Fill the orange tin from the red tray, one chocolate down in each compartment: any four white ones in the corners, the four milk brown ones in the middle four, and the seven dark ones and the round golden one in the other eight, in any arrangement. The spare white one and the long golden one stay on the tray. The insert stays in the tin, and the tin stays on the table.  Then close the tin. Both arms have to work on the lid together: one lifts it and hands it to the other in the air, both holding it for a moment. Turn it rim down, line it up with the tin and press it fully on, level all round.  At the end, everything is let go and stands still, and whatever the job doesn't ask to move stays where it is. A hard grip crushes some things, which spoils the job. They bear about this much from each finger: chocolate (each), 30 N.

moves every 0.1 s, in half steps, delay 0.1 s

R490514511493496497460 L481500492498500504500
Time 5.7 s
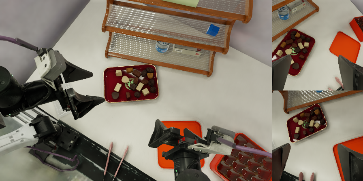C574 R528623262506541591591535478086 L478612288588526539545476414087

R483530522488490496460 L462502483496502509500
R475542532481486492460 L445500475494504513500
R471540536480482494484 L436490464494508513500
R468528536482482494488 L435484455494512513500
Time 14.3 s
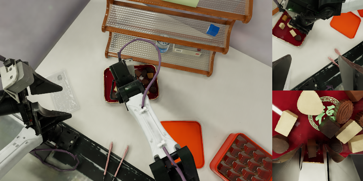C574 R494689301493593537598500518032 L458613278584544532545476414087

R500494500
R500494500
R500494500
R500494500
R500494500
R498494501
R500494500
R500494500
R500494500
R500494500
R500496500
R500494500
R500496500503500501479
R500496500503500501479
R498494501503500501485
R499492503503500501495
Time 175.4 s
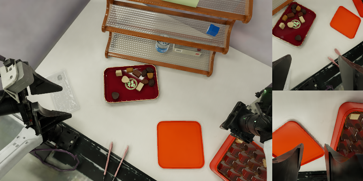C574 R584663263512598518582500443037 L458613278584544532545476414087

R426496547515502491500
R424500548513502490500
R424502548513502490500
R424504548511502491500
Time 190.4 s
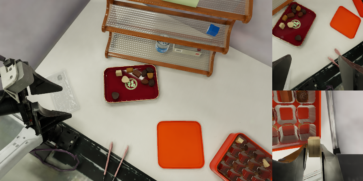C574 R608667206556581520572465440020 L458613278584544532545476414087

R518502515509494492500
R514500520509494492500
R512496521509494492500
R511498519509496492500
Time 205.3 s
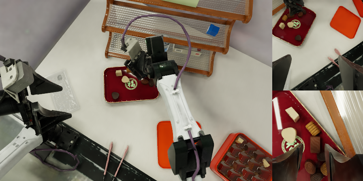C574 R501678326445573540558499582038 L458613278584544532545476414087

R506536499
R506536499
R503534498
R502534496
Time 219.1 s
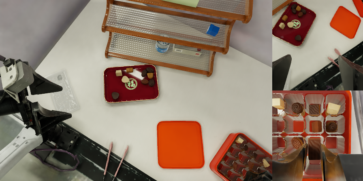C574 R609674222547567557577499436022 L458613278584544532545476414087

R508514505
R507516503
R508516505
R507512503
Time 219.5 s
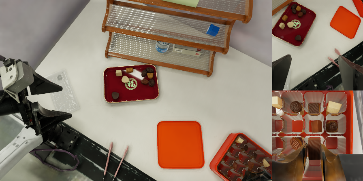C574 R609676222548567557577499436022 L458613278584544532545476414087

R505508504
R505502504
R505504504
R504504502
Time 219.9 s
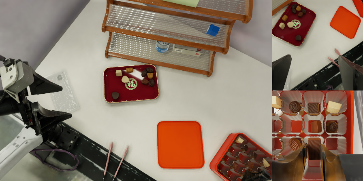C574 R609677222548567557577499436022 L458613278584544532545476414087

R504502502
R502502503
hold
hold
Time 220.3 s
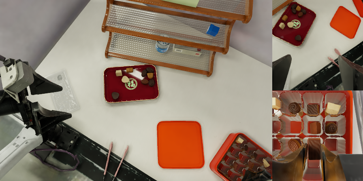C574 R610677223548566557577498437022 L458613278584544532545476414087

R497504499
R496504500
R496504500
R497502499
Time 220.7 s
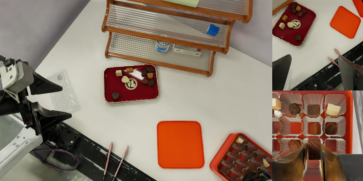C574 R610677223548566558578498437022 L458613278584544532545476414087

R497504499
R497502499
R497502499
R500500500500500500500
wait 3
R500500500500500500514
R500500500500500500505
hold
R503494501501500497494
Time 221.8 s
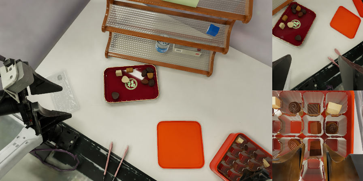C574 R610678223547567557578499437030 L458613278584544532545476414087

R503492501
R503494501
R503494501
R503494501
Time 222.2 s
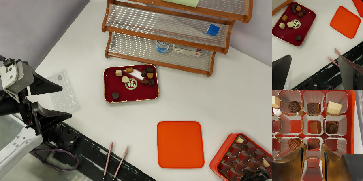C574 R610678223547567557578499437026 L458613278584544532545476414087

R503494501
R503494501
R503496501
hold
hold
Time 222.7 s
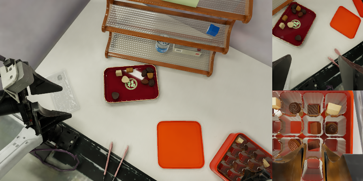C574 R610678223548566558578498437026 L458613278584544532545476414087

hold
R503490501
R503480501
R501468502
R503458501
R505438504
R503426505
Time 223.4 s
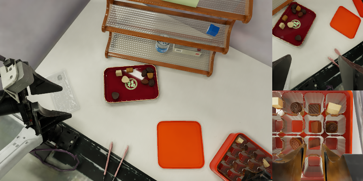C574 R610675223548566558578498437026 L458613278584544532545476414087

R485430514498498501500
R467440520498496504500
R449458528495492508500
R442466528495494510500
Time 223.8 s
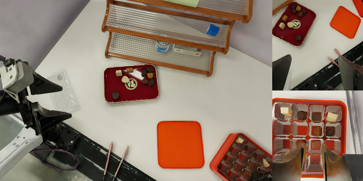C574 R608665225548564560580496440026 L458613278584544532545476414087

R440472529495496510500
R442472528493496509500
R440478532492496507500
R440482532492494507500
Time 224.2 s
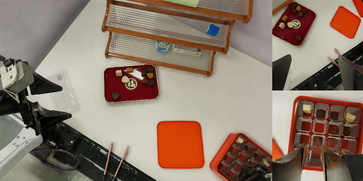C574 R598662231541567562585498447026 L458613278584544532545476414087

R441486533491494505519
R442488532491494505519
R445488533493494504514
R445486533493494504500
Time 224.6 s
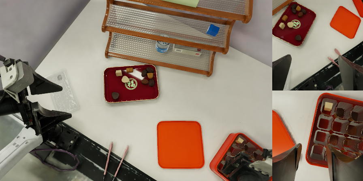C574 R587662237533570563590498456045 L458613278584544532545476414087

R446488535493494504500
R444488536492494502500
R444490539490494503500
R442490540490494503500
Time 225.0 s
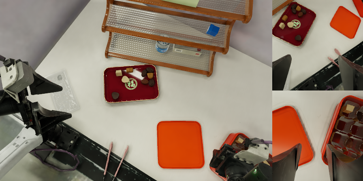C574 R575662243524573564594498466045 L458613278584544532545476414087

R440490543490494503500
R438490544492492502500
R435492546491492501500
R435492546491492501500
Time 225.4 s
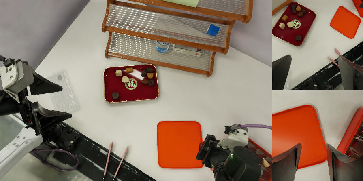C574 R565662249517577562597499475045 L458613278584544532545476414087

R435492546491492501500
R436492548491492501500
R436494545493492500500
R439494546493492500500
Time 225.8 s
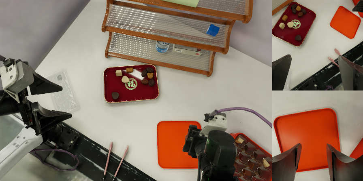C574 R553663256509580560599499486045 L458613278584544532545476414087

R440494543495492499500
R441494545495492499500
R441494545493492497500
R441496545493492497500
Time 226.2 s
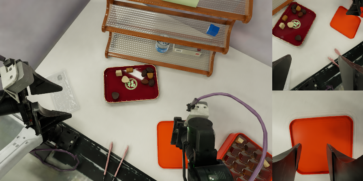C574 R542664262503582557600500495045 L458613278584544532545476414087

R442498544493492497500
R442498540493492497500
R442500540493492497500
R440500541493492497500
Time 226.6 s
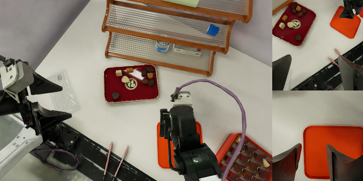C574 R532664268498584554600500504045 L458613278584544532545476414087

R442502540493492497500
R441502538492490495500
R442504535492490495500
R441504533491490496500
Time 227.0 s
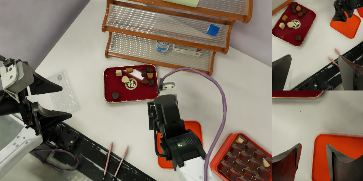C574 R523665274495585552599500511045 L458613278584544532545476414087

R442504532491490496500
R441506531491488496500
R440506529491488496500
R439508527491486496500
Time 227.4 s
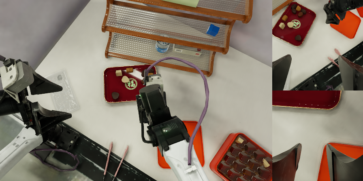C574 R515666280492587549599499517045 L458613278584544532545476414087

R438508525491486496500
R440508524489484497500
R442510523489484497500
R442510521489484497500
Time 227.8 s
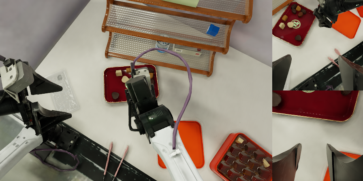C574 R506667285489588547597499523045 L458613278584544532545476414087

R443510518490484495500
R442510516490484495500
R445510517490484495500
R448512515488484496500
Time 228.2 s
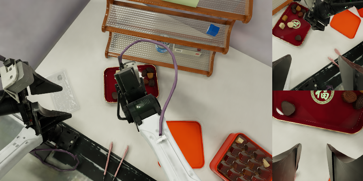C574 R498668291486589544595500530045 L458613278584544532545476414087

R452516513488486496500
R452516510488486496500
R453522507490488495500
R452524506490488495500
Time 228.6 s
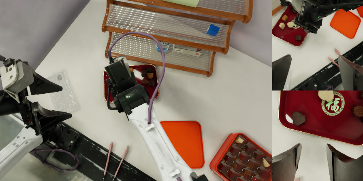C574 R491669295484590541593500536045 L458613278584544532545476414087

R456530505490490495500
R461530505490492495500
R468528501491494496500
R475526497492494495500
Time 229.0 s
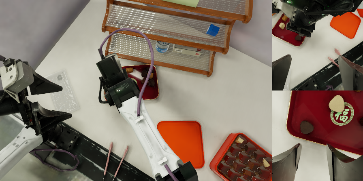C574 R485672299483591538592500539045 L458613278584544532545476414087

R478522495493496497500
R479520496495496496500
R479520496496496498500
R479520496496496498500
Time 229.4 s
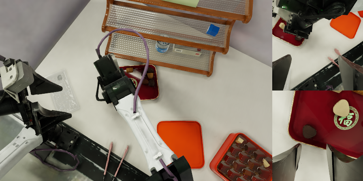C574 R483675299483591537591501540045 L458613278584544532545476414087

R479522496496498498500
R480518498
R482514497
R486510497
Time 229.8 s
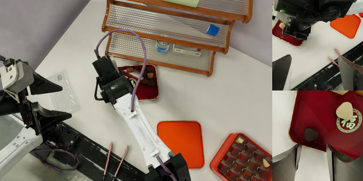C574 R481677300483592536591501541045 L458613278584544532545476414087

R488504496
R488504496
R488506496
R490506495
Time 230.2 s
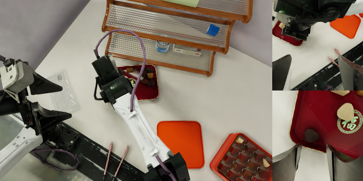C574 R481677300483592536591501541045 L458613278584544532545476414087

R496508493
R501506495
R505502497
R505498501
